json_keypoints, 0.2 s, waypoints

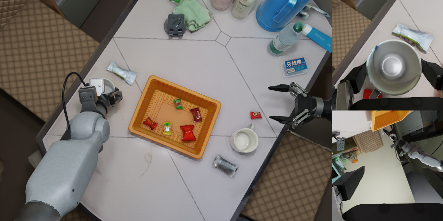R 524 -98 200, 13 99 -6, -92 14 37, 100. L 585 407 59, 50 4 -87, 7 -100 0, 83. Camera 375 223 1110, 13 -2 -99, 0 -100 2
{"right": {"points": [508.7, -217.1, 207.7, 579.3, -106.9, 177.9, 469.1, -89.7, 222.9]}, "left": {"points": [525.6, 402.6, 163.5, 588.9, 355.5, 59.5, 581.5, 458.2, 59.4]}}

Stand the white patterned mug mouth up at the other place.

{"right": {"points": [509.2, -217.3, 208.2, 579.4, -107.1, 177.4, 469.4, -89.9, 223.3]}, "left": {"points": [526.3, 402.3, 153.0, 588.5, 368.8, 49.0, 583.3, 443.5, 48.8]}}
